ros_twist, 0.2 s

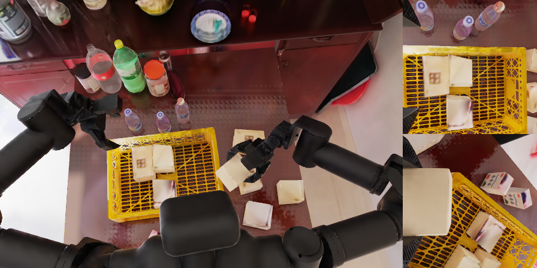R 291 -151 230, -17 49 -85, 81 56 16, 87. L 433 238 332, 0 -34 -94, -100 0 0, 103. Camera 17 -20 1313, 37 -2 -93, -9 -100 -2

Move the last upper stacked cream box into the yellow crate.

right_twist: {linear: {x: -0.018, y: 0.267, z: -0.006}, angular: {x: -0.01, y: -0.19, z: 0.94}}
right_gripper: {position: 0.080}
left_twist: {linear: {x: 0.000, y: 0.000, z: 0.000}, angular: {x: 0.00, y: 0.00, z: 0.00}}
left_gripper: {position: 0.103}
